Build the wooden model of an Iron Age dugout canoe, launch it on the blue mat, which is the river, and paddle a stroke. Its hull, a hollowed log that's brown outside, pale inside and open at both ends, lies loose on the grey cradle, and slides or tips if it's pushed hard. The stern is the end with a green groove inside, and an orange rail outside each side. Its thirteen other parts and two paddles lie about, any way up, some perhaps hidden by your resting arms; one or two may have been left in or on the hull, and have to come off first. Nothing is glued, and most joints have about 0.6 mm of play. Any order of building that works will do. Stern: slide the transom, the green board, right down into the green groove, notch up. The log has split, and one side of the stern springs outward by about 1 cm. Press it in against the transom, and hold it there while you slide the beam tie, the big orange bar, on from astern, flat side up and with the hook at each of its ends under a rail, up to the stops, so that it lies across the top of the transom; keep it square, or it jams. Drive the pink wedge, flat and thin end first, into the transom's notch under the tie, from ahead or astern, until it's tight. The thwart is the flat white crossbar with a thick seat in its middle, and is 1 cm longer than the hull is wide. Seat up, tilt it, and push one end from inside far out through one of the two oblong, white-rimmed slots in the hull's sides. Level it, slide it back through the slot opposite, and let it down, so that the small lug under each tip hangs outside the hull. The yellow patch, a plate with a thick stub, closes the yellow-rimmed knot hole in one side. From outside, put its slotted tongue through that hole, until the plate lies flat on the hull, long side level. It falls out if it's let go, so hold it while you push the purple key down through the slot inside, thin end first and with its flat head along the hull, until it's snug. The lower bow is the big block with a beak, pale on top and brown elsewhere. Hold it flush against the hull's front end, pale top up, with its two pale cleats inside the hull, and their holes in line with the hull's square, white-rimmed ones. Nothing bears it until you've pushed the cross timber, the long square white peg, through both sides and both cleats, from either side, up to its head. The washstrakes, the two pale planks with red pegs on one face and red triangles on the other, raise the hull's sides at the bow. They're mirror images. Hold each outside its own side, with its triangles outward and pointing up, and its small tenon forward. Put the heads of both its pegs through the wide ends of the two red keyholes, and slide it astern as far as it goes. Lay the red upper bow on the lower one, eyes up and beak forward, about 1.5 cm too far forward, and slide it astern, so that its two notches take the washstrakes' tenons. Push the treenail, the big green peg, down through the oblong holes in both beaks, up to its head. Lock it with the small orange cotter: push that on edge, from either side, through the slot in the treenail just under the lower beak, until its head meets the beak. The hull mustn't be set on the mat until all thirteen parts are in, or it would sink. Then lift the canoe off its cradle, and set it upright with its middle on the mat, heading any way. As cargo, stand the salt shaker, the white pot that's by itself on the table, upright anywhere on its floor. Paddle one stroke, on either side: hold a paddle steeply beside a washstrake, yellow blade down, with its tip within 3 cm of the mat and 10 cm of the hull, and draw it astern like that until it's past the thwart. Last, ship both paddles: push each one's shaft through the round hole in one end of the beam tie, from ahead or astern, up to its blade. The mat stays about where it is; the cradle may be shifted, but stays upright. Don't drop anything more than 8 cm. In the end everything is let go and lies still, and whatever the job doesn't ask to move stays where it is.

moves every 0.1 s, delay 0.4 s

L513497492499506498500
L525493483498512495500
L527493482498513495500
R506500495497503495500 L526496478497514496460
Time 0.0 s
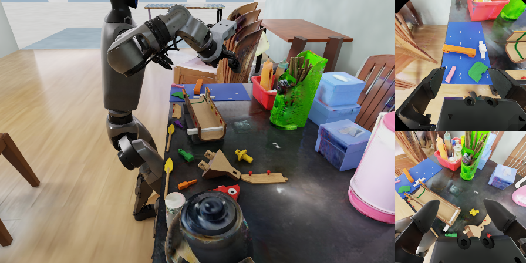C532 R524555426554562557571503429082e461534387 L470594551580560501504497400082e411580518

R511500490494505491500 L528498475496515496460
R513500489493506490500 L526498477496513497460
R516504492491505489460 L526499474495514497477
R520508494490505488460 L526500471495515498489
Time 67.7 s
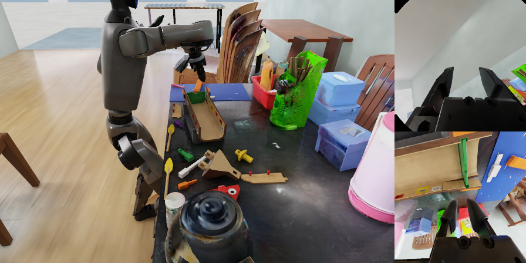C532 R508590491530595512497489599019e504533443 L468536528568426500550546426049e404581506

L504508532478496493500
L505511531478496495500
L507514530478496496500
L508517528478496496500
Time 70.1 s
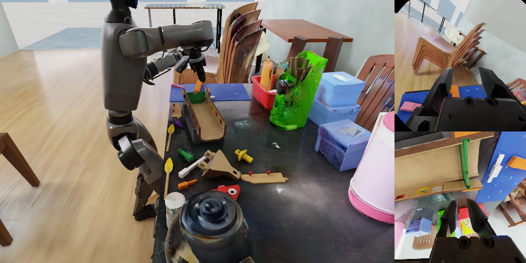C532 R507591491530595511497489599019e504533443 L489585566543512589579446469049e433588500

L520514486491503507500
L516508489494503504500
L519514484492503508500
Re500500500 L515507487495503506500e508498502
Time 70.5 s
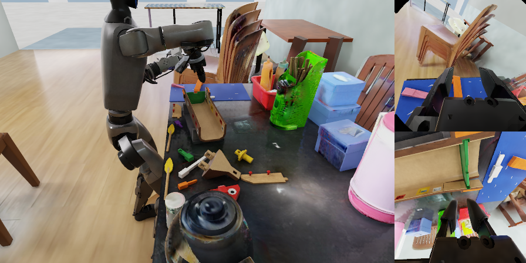C532 R507591490529595511497489599019e504533443 L492591564542525587582449475049e436588500

L519513482492504509500
Re500500500 L515506488496503506500e508498505
L517511483494504509500
Re500500500 L513504488497503506500e508497505
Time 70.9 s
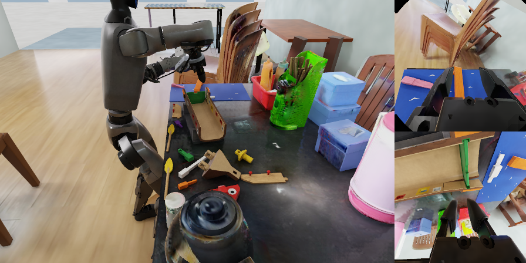C532 R507591490530595511497489599019e504533443 L495598561540538583586454479049e438587500

L516509482494504510500
L516512480493504514500
Re500500500 L515508484495504511500e514495503
L512508485496504511500
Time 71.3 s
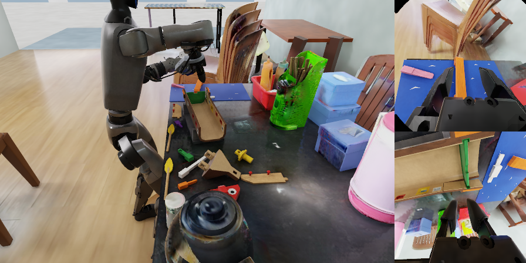C532 R507591490530595511497489599019e504533443 L498603557537549579590462481049e441587501

L510503489498503507500
L511504488497502511500
L509505490497502514500
L508504492498502512500
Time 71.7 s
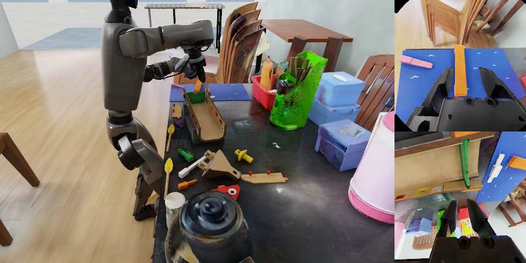C532 R507591490530595511497489599019e504533443 L501609552531561573595473482049e445585502

L504503499500500509500
L503499503501499506500
L504497506502498505500
L503495507502498504500
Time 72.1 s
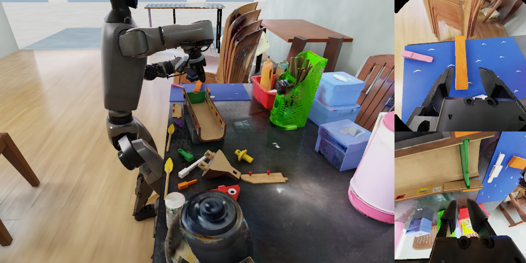C532 R507591490530595511497490599019e504533443 L502613549522569569597486482049e449584503

L503496507502498504500
L503495508502498504500
L504494506503499503500
L506492504503500501500
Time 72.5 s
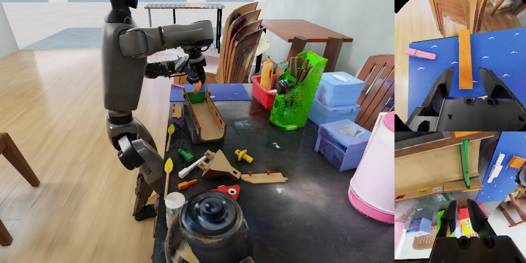C532 R507591490530595511497490599019e504533443 L501616549514573567599495485049e451582504

L508490503504501499500
L509488502504501498500
L509488503504501498500
L509488502504501498500
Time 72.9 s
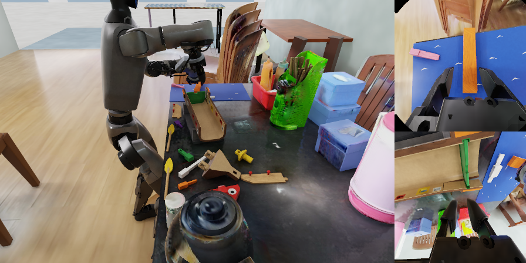C532 R507591490530595511497489599019e504533443 L499618551507574567599501488049e453581505

L509488502503501498500
L509488502504501498500
L510488501503502498500
L510488502503502498500
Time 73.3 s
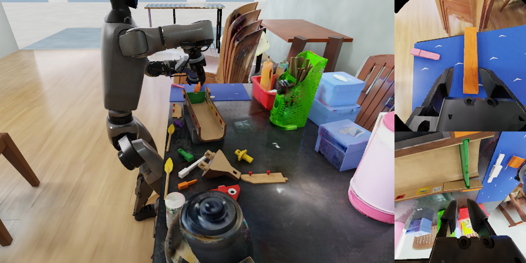C532 R507591490530595511497489599019e504533443 L499618551506574567599502489049e453581506

L510488501503502498500
L510488502503502498500
L509488501504502498500
L509488501503502498500
L510488501503502498500
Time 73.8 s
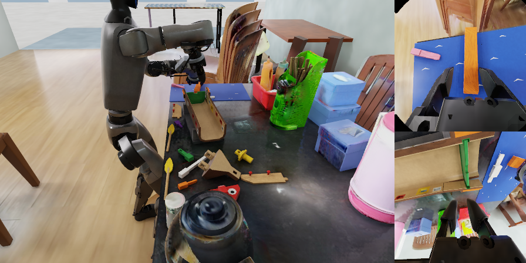C532 R507591490530595511497489599019e504533443 L499618551506574567599502489049e453581506

L509489501503502498500
L509490501503501498500
L509489501503501498500
L509489501503501498500
L510488501504502497500
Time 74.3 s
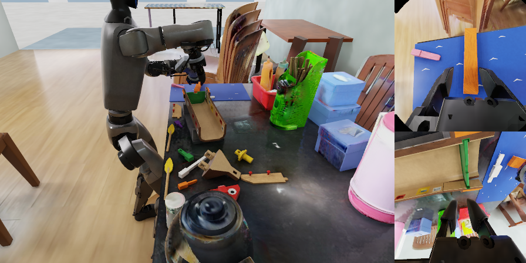C532 R507591490530595511497489599019e504533443 L499618551506574567599502489049e453581506

L510489501504502497500
L510488501504502497500
L509489501503502498500
L509489501503502498500
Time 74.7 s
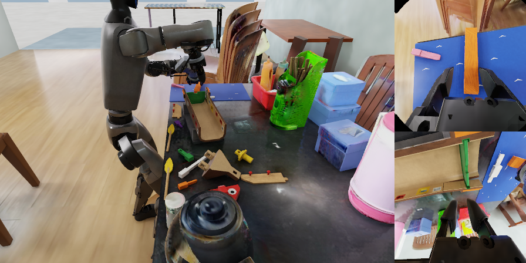C532 R507591490530595511497489599019e504533443 L499618551505574567599503489049e453581506

L509490501503502498500
L509490501503502498500
L512491504504502497500
L514492508504502496500
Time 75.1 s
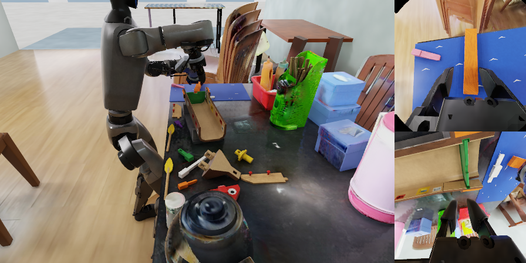C532 R507591490530595511497489599019e504533443 L499618551506574567599502489049e453581506

L516492511505503495500
L517491513505503495500
L515493512504502496500
L512495510504502497500
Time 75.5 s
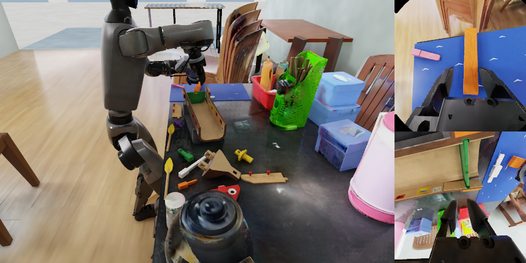C532 R507591490530595511497489599019e504533443 L499619551506574567599502489049e454581506

L510496509503502498500
L510493507504502498500
L511492507504502498500
L511493507504502498500
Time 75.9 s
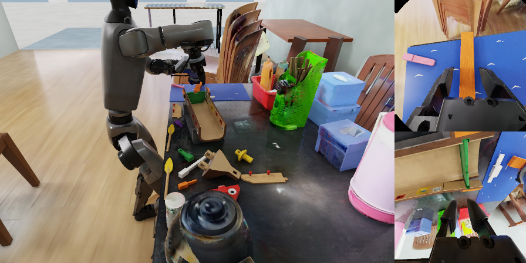C532 R507591490530595511497489599019e504533443 L501620555509573568599499488049e455579508

L511492507503502498500
L510492506503501498500
L510491505503501498500
L510490504504502498500
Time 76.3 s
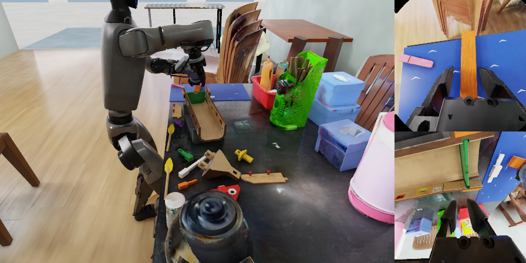C532 R507591490530595511497489599019e504533443 L501622556509573568599499488049e456578509

L510489504504502498500
L510487504504502498500
L510488504504502498500
L510487504504502498500
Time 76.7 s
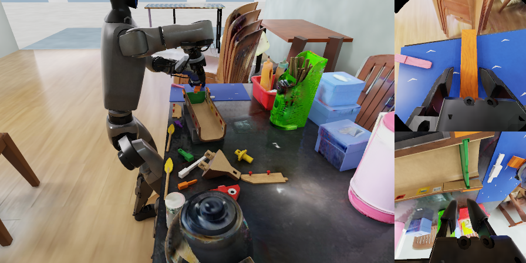C532 R507591490530595511497489599019e504533443 L501624557508574567599500489049e457577510

L510487503504502498500
L510487503504502498500
L510487503504502497500
L510488503504502498500
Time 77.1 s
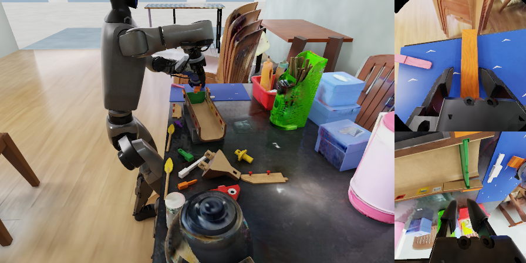C532 R507591490530595511497489599019e504533443 L501624557508573567599500489049e457577511

L510488503504502498500
L510489502503502498500
L511487503504502498500
L511487503504502498500
L511487503504502498500
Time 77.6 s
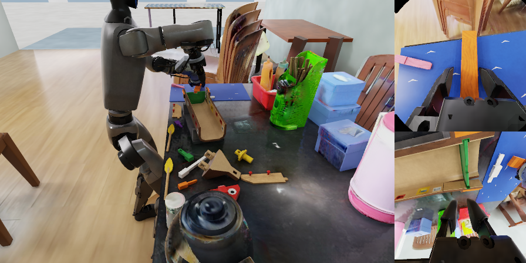C532 R507591490530595511497489599019e504533443 L501624558508573568599499489049e457577511

L511487503504502498500
L511487503504502498500
L508490502503502498500
L506492502503502498500
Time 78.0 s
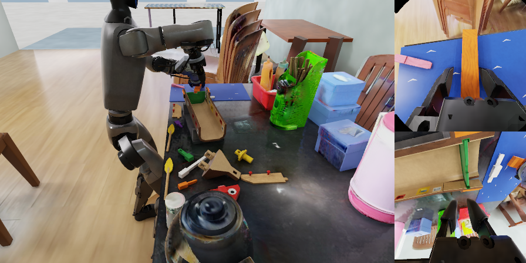C532 R507591490530595511497489599019e504533443 L501624557508573567599500489049e457577511

L507491502503502498500
L506493501
L506494501
L506494501
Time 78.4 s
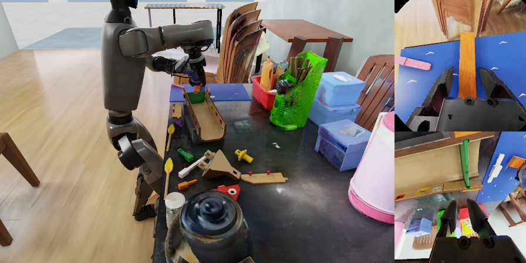C532 R507591490530595511497489599019e504533443 L502623558509572568599499488049e457577511

L506494501
L506493501
L506493501
L506492501
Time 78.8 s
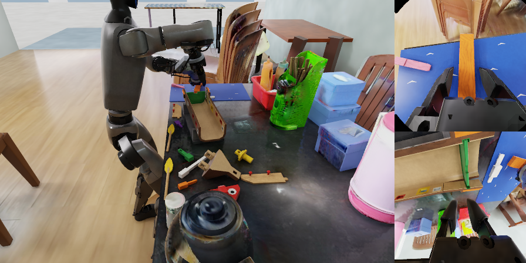C532 R507591490530595511497489599019e504533443 L502622558509572569599498488049e457577511

L506493501
L506493501502501499460
L505494501502501500460
L505494501502501500465
L506493501502501499474
L506493501502502499474
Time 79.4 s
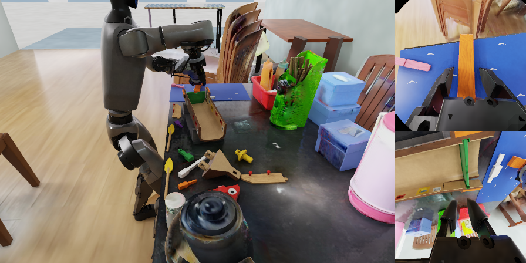C532 R507591490530595511497489599019e504533443 L502622558510572569599498488042e457577511

L506493501502502499473
L506493501
L505493501
L505493501
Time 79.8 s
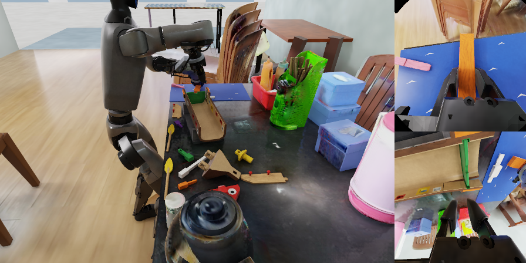C532 R507591490530595511497489599019e504533443 L502622558509572569599499488028e457577511

L505494501
L504496501
L504496501
L504495501
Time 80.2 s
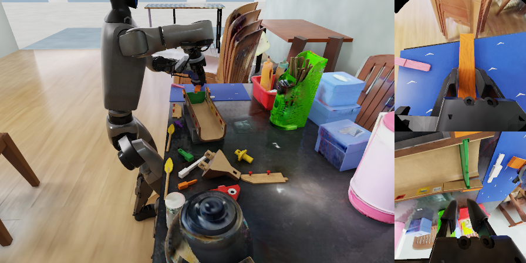C532 R507591490530595511497489599019e504533443 L503622558510572569599498487028e457577511

L504494502
L504494502
L505494502
L504494502
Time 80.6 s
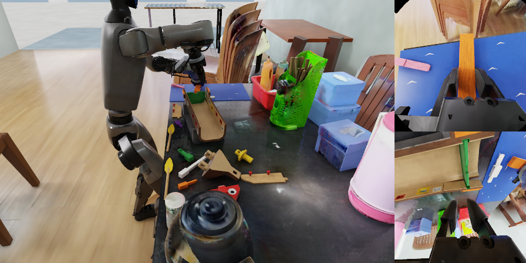C532 R507591490530595511497489599019e504533443 L503622558510572569599499487028e457577511

L504494501
L504494502
L504495501
L504495501
L504495501
L504495501
L504495501
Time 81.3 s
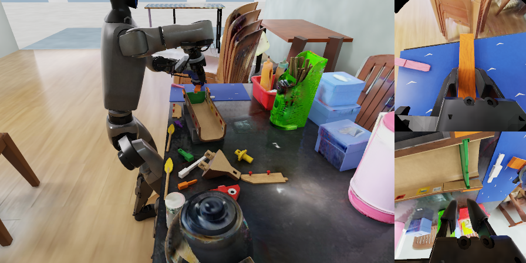C532 R507591490530595511497489599019e504533443 L503622558510572569599498487028e457577511

L504495501
L504495501
L504495501
L504496501
L503497501
L501498501
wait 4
